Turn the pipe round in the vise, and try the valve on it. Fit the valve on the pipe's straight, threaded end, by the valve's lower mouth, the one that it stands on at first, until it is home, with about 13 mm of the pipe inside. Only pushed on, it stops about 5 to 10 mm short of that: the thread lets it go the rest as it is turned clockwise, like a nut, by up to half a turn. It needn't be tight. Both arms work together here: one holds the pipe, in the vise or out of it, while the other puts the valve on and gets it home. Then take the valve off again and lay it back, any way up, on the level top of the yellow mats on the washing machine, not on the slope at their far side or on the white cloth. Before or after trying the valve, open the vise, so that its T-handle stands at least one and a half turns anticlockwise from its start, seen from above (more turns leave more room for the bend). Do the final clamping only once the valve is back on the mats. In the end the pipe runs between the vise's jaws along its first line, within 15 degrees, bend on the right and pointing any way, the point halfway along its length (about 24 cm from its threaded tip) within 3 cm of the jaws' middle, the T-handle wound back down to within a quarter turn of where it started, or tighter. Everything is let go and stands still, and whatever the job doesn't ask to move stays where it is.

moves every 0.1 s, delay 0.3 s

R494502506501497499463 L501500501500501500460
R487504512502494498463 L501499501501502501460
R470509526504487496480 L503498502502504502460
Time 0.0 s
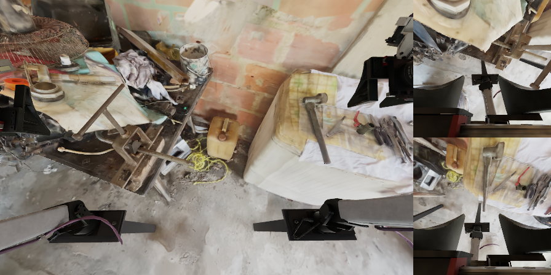C559 R611583326502586551600497502087 L388582305501590543600498502087

R457513537506482495500 L506498504502507503460
R445518540507479494500 L509496506504511504460
R441520538506478493500 L510495507505514506480
R435520530507478493500 L512493508507516507500
R433519526508478493500 L514492508508518508500
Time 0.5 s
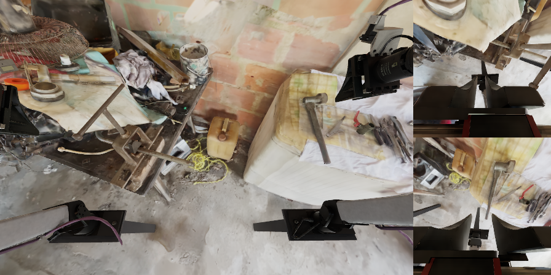C559 R597587339493581558597493521050 L390582306503590544600498496000

R431519517508479494500 L514491506508519508500
R430518513508480494500 L515491505508519509500
R428519505508480494500 L515491506509519509500
R428519500508481495500 L515490506509519508500
R428519492508481496500 L515491504509518508500
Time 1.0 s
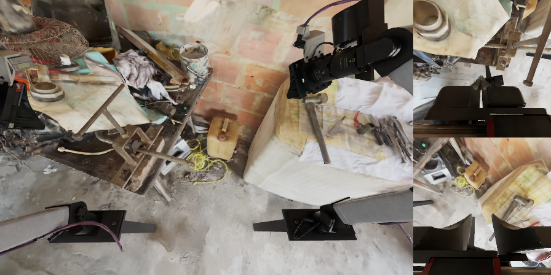C559 R566595350477574563584483551050 L396580309508587549596506474000

R429518488509482497500 L516491504509519508500
R430518481509482497500 L517490503509519508500
R431519476508483497500 L517490503509519508500
R434519470508483498500 L517490503510518507500
R435518466508484499500 L516489503510517507500
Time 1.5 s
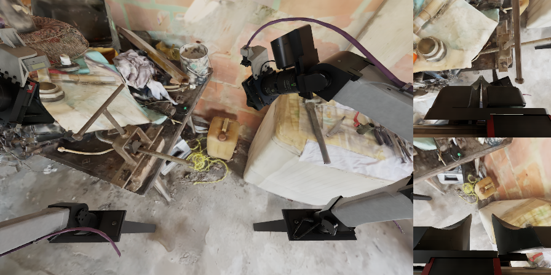C559 R537601348460567563568475569050 L403577311513582555587517454000

R439518460508484499500 L515490500509515506500
R441518457508484499500 L513491500508514506500
R445518452508484500500 L511492501508512505500
R448518449508485500500 L510492501508511504500
R451518445508485501500 L508493500506509504500
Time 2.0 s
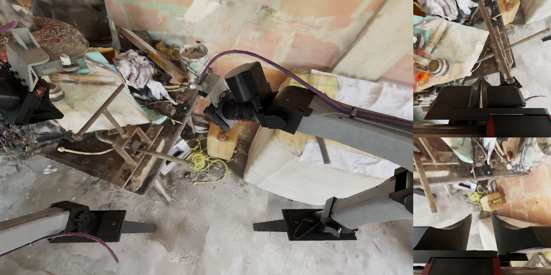C559 R507608334443560556548468582050 L411574311521578559573528438000

R453518444508486501500 L507494499505508503500
R457528456506489500500 L504495500505505503500
R459537469505493500500 L503495500505504502500
R468544488503497498500 L501495500504503502500
R475546497502500497500 L500497500503502501500
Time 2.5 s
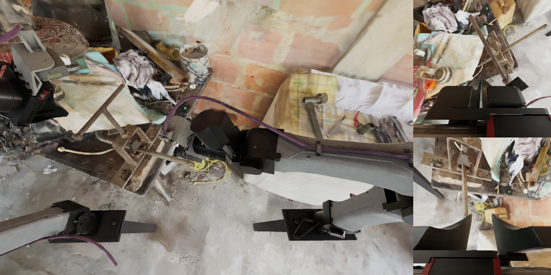C559 R483614311427551546528462588050 L415573311525575561564534431000

R483532502 L500497500502502501500
R487519501 L500497500
R490504500 L501497500
R492496499502500502500 L501497499
R493493499502500502500 L500498500
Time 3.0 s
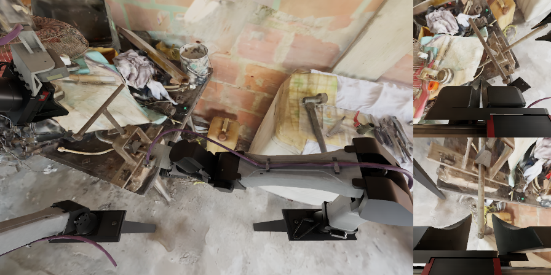C559 R472632307426552543523459589050 L415572311526574562562536430000

R493493499502500502500
R493492499502500502500
R493492499502500503500
R493492500502500503500
R495494501
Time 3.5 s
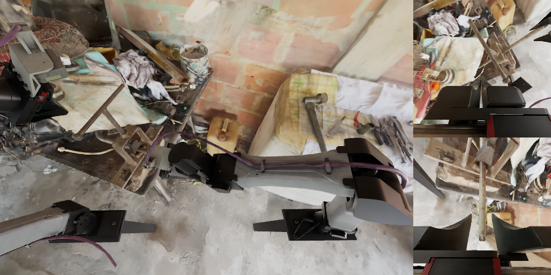C559 R471634307427553543522459588050 L415571311526574562561537430000

R497496501
R499498501
R499498500
hold
hold
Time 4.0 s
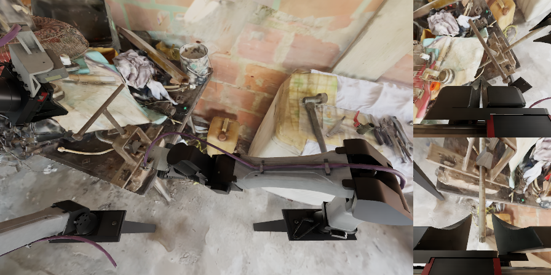C559 R470632307426550544523458588050 L415571311526574562561537430000

R500504502 L500503500499499501500
R501508504 L500507500497500502500
R504519508 L500516500492499503500
R507529511 L500526499487500505500
R511537511498500496500 L500531499485500507500
R516542513497500494500 L500531498485500507500
R516536511497500494500 L500523498489500505500
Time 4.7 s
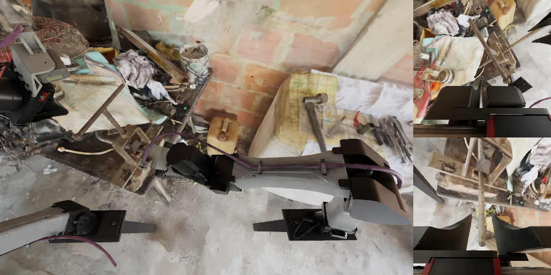C559 R467631308423546545525458587050 L415573311525575561561536429000

R513528508498500495500 L500518497491499504500
R511521504498499496460 L500512497494500503500
R511519502498499496460 L500509497495500502500
R512518502497499496468 L500508497496500502500
R512517503498500496480 L500507497496500502500
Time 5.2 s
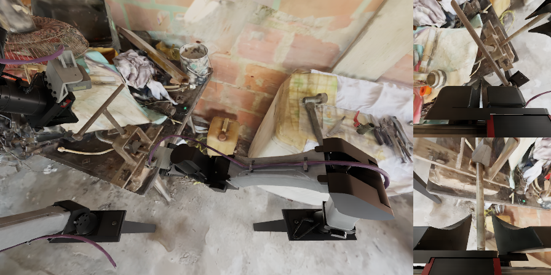C559 R468638311424546546526457586041 L416580312521584550559530425000

R512517503498500496480 L500507497496500502500
R512517504498500496480 L500507497496500502500
R512517504498500496490 L502506496
R512517504498501495490 L504504495
R512517504497501495490 L510502491
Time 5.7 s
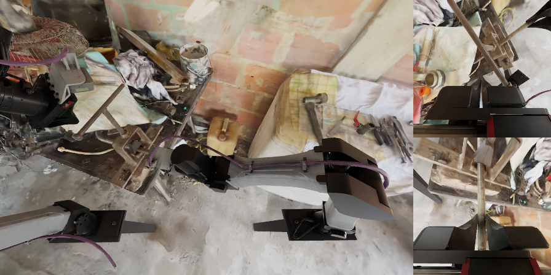C559 R468639311423546545525457587020 L416582312520586548558529424000

R512517504497501496490 L514500487
R512517504497501496490 L523500484500497499500
R512517504498501495490 L528499484500495499500
R512517504498501495490 L541499489500494497500
R512517504498501495490 L558501492497497493500
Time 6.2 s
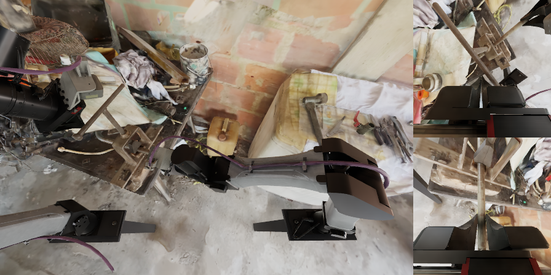C559 R468639311423546545525457587020 L421583309518587546554531422000

R512516504498501496490 L570501509495498490500
R512516504498501496490 L571501526494498490500
R512516504497501495490 L554501547496497492500
R512516504498501495490 L537499559498498493500
R511515503498501495490 L506493564500499493500
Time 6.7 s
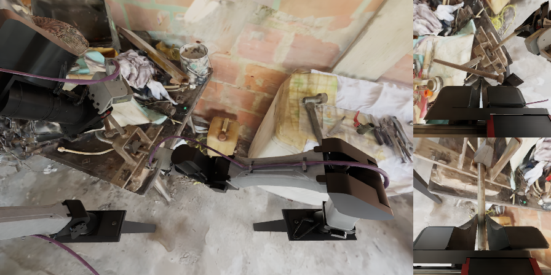C559 R468639311423546544524457587020 L438583311513587548555534424000

R511515502498501495490 L484490567502500495500
R511515502498501495490 L461490555502503496500
R510513502499502496490 L447491544503504498500
R509511501499502496490 L437492520503505499500
R508510501499502497490 L435491501504506499500
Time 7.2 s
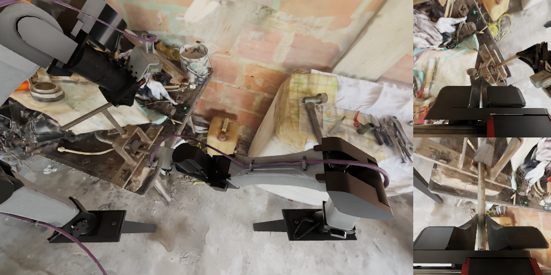C559 R468639311423546543524458588020 L443585333515588545561527425000

R507509501500502497490 L444491470503507498500
R507509501500502497490 L452487450504507498500
R507508501500502497490 L474488436505507498500
R506508501500502497490 L493491430504506498500
R506507501500501497490 L519495434502504498500
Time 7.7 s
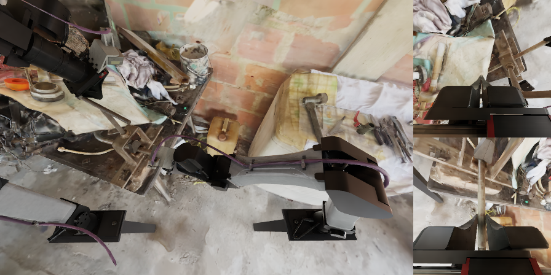C559 R469640311423547543523458588020 L417585336515588544562527426000

R505506501500501497490 L537497440500502498500
R505506501500501497490 L553500460499498498500
R505506501500501497490 L561502475498493497500
R505506500500501497490 L561502502498490497500
R505506500 L559499524499488497500
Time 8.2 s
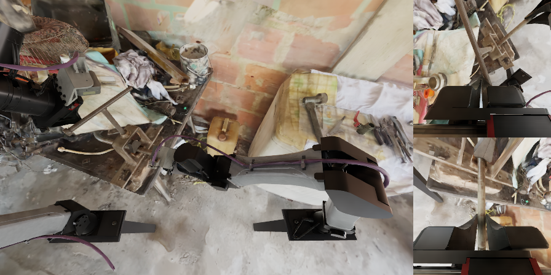C559 R469641311423547543523459588020 L423581308520586547551532420000

R504505500 L546495548502489497500
R504505500 L536493561503492496500
R504504500 L511492568503495496500
R503504500 L491492571503497496500
R503504500 L467491561503501497500
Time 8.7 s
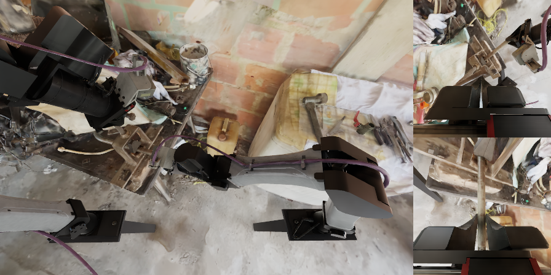C559 R469641311423548543523459588020 L445584315517588544554529421000

R503503500 L453490551503504497500
R502503500 L439490529503505498500
R502503500 L435491511503506499500
R501502500 L441492482503507499500
L448489460504507498500
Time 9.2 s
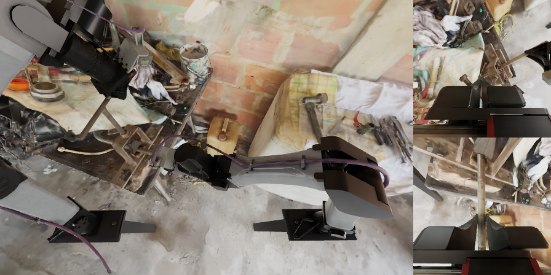C559 R470642311424549543523458588020 L435584339515588545562527426000

L465488441505506498500
L482489432504506498500
L510493431502505498500
L528496436501503498500
L548499453
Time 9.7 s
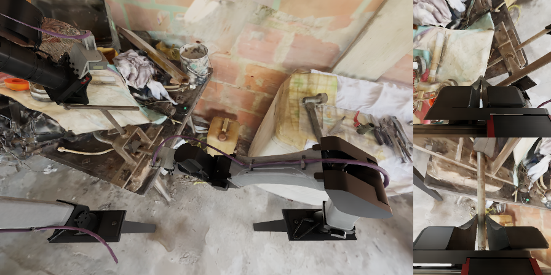C559 R470642311424549543523458588020 L411582325516587546560529425000

L557501466499495497500
L562503491498491497500
L562502513498488497500
L551498540500488498500
L542494555502490496500
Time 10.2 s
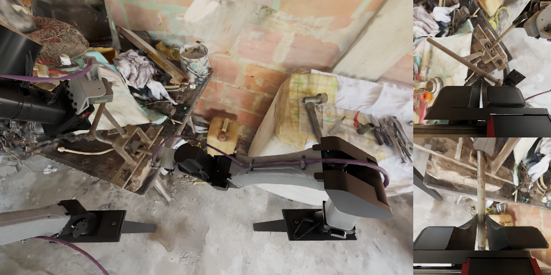C559 R470642312425549543523458588020 L429581306521587545549530419000

L520492566503494496500
L500491572503496496500
L475491566503499497500
L459491557503502497500
L444491537503504498500
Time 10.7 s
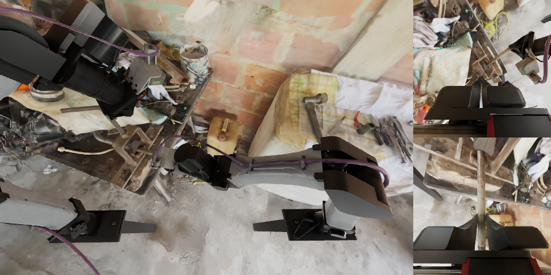C559 R470642312425549543523458588020 L447584327516588544559528424000

L436491522504505499500
L438492493503507499500
L442490469503507498500
L458487448504507498500
L472488439505506498500
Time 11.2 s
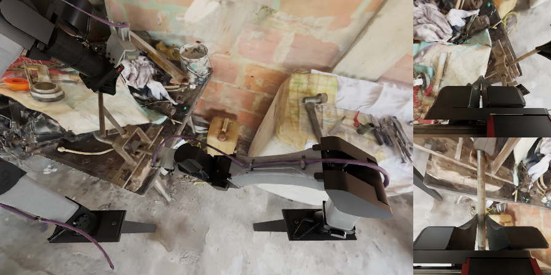C559 R470642312425549543523458588020 L426584342514588544562527427000

L490492448503506498500
L498496461501504498500
L502499482
L503502491
L503501494
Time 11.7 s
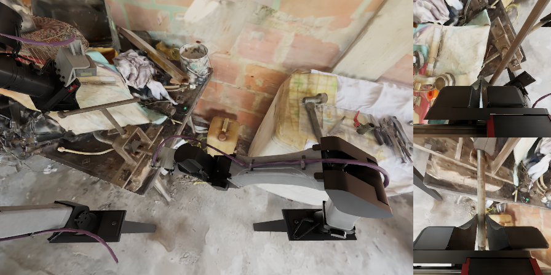C559 R470642312425549543523458588020 L411581321517586548559530425000

L502501494
L502501495
L502501495
L502500495
L502500496
L501500497
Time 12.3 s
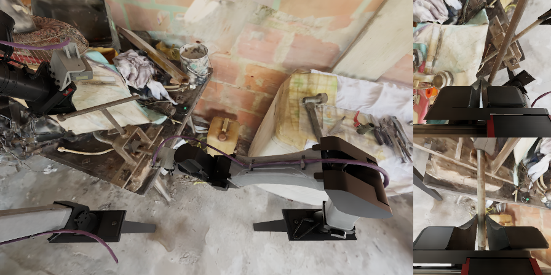C559 R470642312425549544523458588020 L411581320517586547559529425000

hold
hold
hold
hold
L502500494
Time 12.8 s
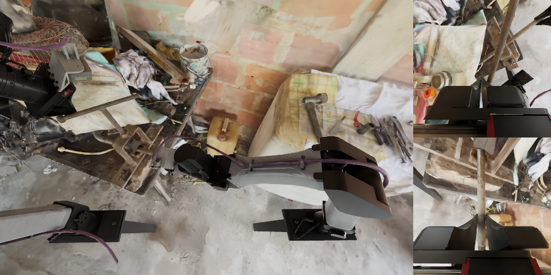C559 R471643312425550544523458588020 L411581319519586547559528424000

L504500489
L515500477
L523500468
L541500469500495500500
L554500476500493499500
L561500500500490498500
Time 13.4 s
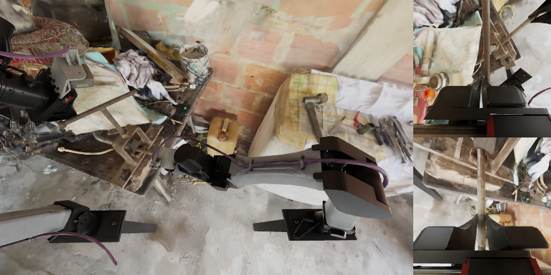C559 R471643312425550544523458588020 L417581311520587546553529421000

L562498521501487498500
L553495546503487497500
L545493561505490496500
L524492572505493496500
L505492578505495497500
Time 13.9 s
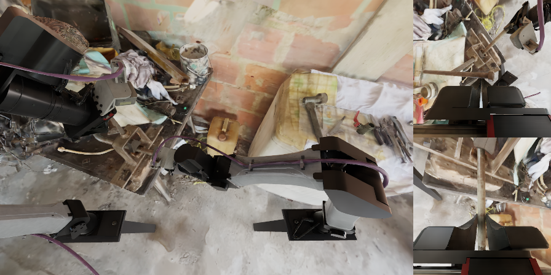C559 R471643312425550544523458588020 L441583309518589541552527419000

L480491573505498497500
L463491566505501498500
L446491546505503499500
L436492531505503500500
L437493504505505501500
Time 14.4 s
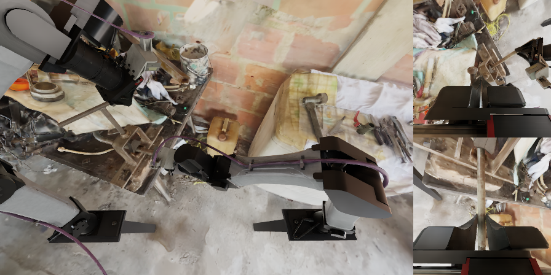C559 R471643312425550544523458588020 L441583334518589543560524424000

L440491480505506500500
L455488457506506500500
L467488445506504500500
L495492439505504499500
L512495439503502499500
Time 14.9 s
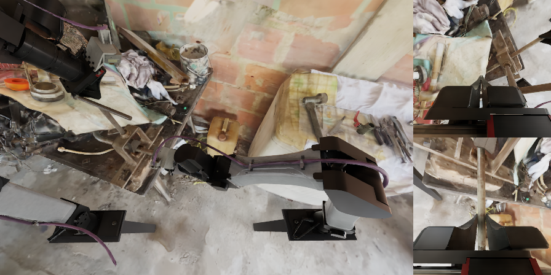C559 R471643312425550544523458588020 L414583333516589544561526425000

L535497452
L548498463501496499500
L558501485500492499500
L562501504500489499500
L557498533501487499500
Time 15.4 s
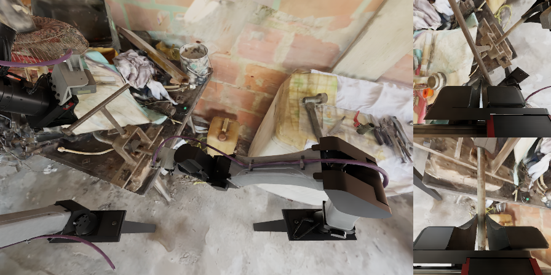C559 R471643312425550544523458588020 L423580307522587545550530419000

L554496551503488498500
L535493566505490496500
L521492575505494496500
L493491575505496497500
L475492573505499498500
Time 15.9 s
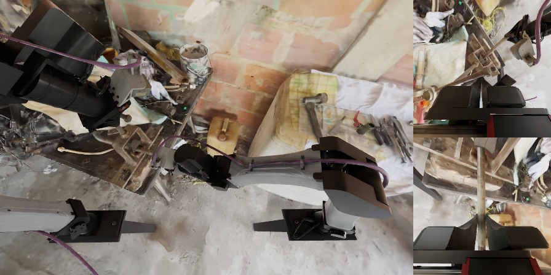C559 R471643312425550544523458588020 L446582315518589542554527420000

L456492556505502498500
L442492544505503499500
L436492519505504500500
L436492498505505500500
L448490470506506500500
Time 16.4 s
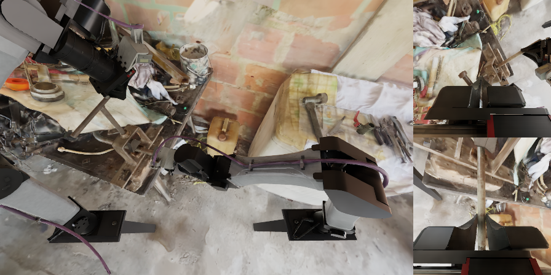C559 R471643312425550544523458588020 L433582338517589543562525425000

L456488453506505500500
L480489443506505500500
L498492439505504499500
L523496445503502499500
L540498452
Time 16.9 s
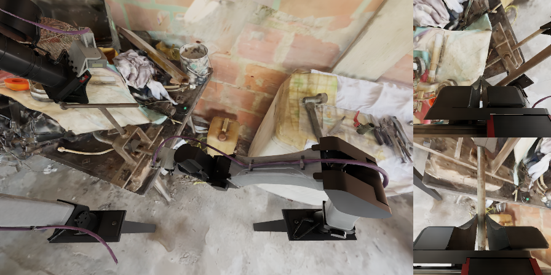C559 R471643312425550544523458588020 L413581327517588544560526425000

L552500472500494500500
L560501488499490499500
L559499517500487499500
L557496537502487498500
R504499499 L543493549504489497500
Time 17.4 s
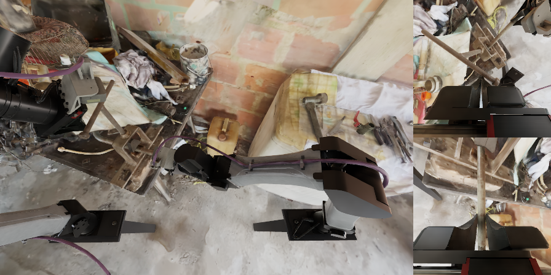C559 R471643312425550544523458588020 L427580304522587543549528418000

R507499498 L533493553505492496500
R518499495 L519491550505494496500
R528499492 L509491547505495496500
R534498490 L505491537505498497500
R535496489 L504492529505500497500
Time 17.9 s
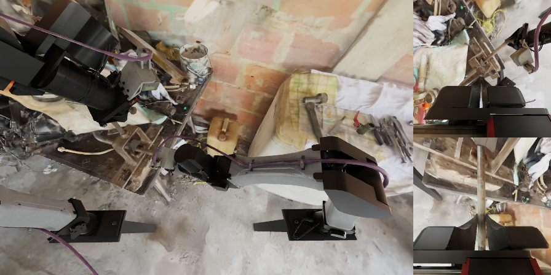C559 R471643311425550544523458588020 L446582316517589542555527421000

R534494489 L506492515505500497500
R533492489500500501490 L507492505505500498500
R532489490 L514492488506500497540
R531486490500499503490 L520492473507499497540
R530483491500497504490 L533492464511499495537
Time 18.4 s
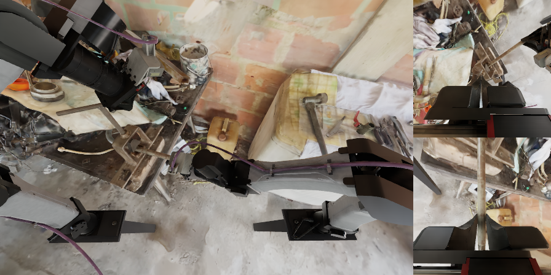C559 R486644308428552545523457587020 L447582324517589543557527422000

R528480492501496504490 L542490466517498493511
R524478498501493505490 L546506486521505495506
R521477504502491506490 L544522506523511499500
R516476512502487507490 L534535515525516505500
R513475518503485507490 L528539513527522510500
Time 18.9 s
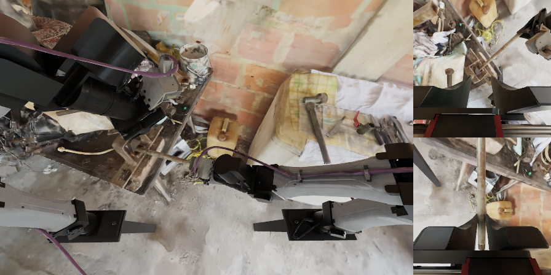C559 R502646305431557545522458588020 L462582309526583549549532419050

R508475518503486507490 L520539507529524512500
R505474515504487508490 L515537503531525513500
R500474510504489508490 L504538497533524514500
R498474507504491508490 L497539493534523515500
R494474504505494508490 L487540494531519514500
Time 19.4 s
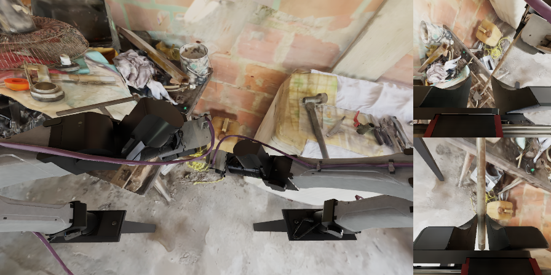C559 R512646310427559535512461591020 L479602309541566563527557422050

R492474502505495508490 L483540497528515513500
R491474501505496508490 L483537505519508511500
R491474501505496508490 L486534511512503508500
R491474501505496508490 L492523513507500504500
R491474501505496508490 L493520512504499504500
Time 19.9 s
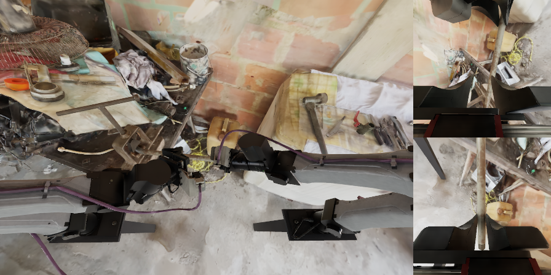C559 R514646313425559531508462592020 L477627304555547569497584446050

R491475500504496508490 L496509510502499502500
R490478500503496507490 L500502508
R491482500502497506490 L502498507
R492487501501498505490 L502498507
R493490501501499504490 L502498507
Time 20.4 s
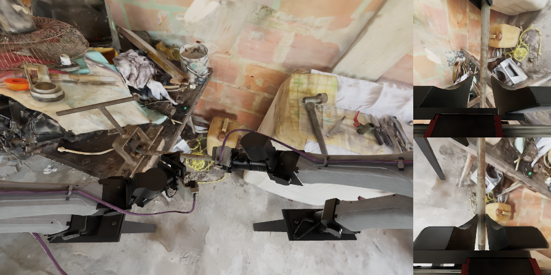C559 R514643313423556531507460591020 L474634306555546570492586450050

R494492501 L502498507
R497495501 L502499505
R498496502 L502498503
R498496502 L502497502
R498497502 L502497501
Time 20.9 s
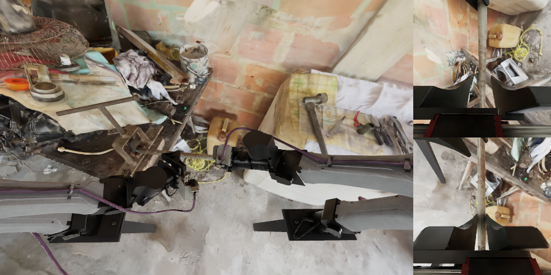C559 R513641313421553530507459591020 L474635307554545570492586450050

R498497502 L502497501
R498497502 L502497501
R498497502 L502498501
R498498502 L502498501
R499498502 L502497500
L502497500
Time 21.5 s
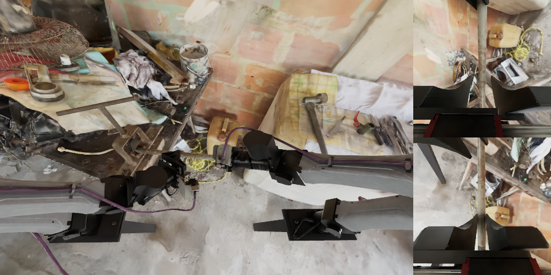C559 R512641313420553530507459591020 L474635307554545571493586450050

L502497500
L501498500
R501501502
R501501501
R501501501
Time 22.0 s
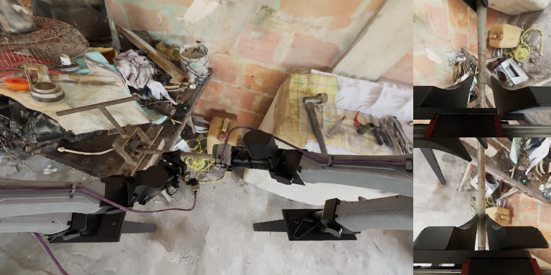C559 R512640313420552529507459591020 L475634308555545571493587450050

R501501502
R501501501
hold
R501501501
R501501501 L500502504
R501501501 L501505508
L501511515
L502517520
L502519520
L503518517499502503500
L503513511500503502500
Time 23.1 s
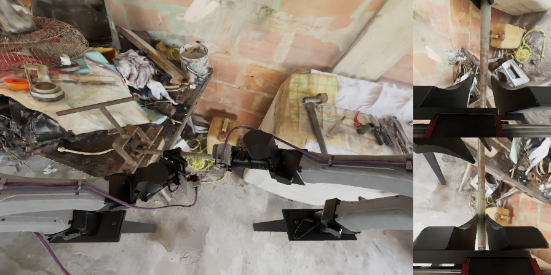C559 R512640313420552529507459591020 L475635311554543572496587451050

L503509507500503501500
L502506503499503501460
L500506500499502502460
L501504500499502502468
L501502500500501501482
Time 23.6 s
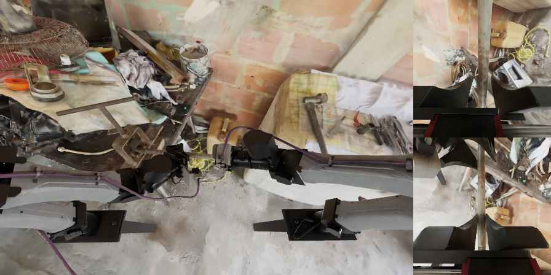C559 R512640313420552529507459591020 L476640318553543573495587451033

L501501500500501501482
L501501500500501501482
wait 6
R500501500500500499531
R500501500500500499531
R501502499500500499524
R505510496499499497500 L502491502501499495490
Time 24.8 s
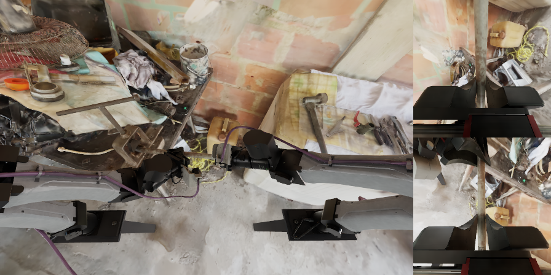C559 R512640313420552530507459591022 L476641318553545572494587451019

R506511495498499497500 L502488502502499494490
R506511495498499497500 L502489502501499495490
R506511495498499497500 L500492501501499496490
R507507495498499497500 L499493500500499497490
R507502494499499497500 L499493500500499497490
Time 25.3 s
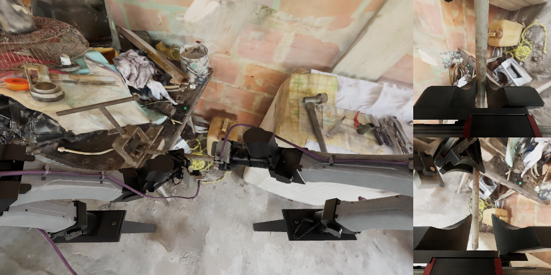C559 R510637314419550531509458590049 L476643317554547570490586450019

R508485491 L499495500
R508472489 L498497500
R514464501501504500500 L498500501
R518459516502508500500 L498500501
R528463541503515499500 L498500502501498501490
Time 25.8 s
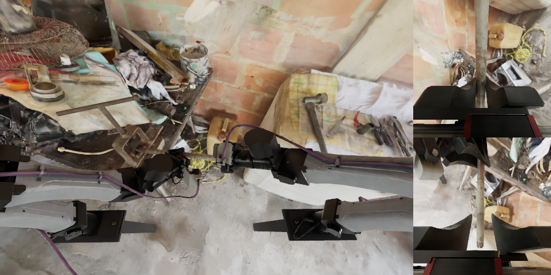C559 R514637310421555529506460592049 L476641317555545570493586450019

R538469561504521498500 L499500504501497501490
R549476568503524495500 L500500508501493501490
R553479565503524493500 L501499513501490501490
R558478561503523493500 L504498520501485501490
R561479557502523492500 L508498525502482501490
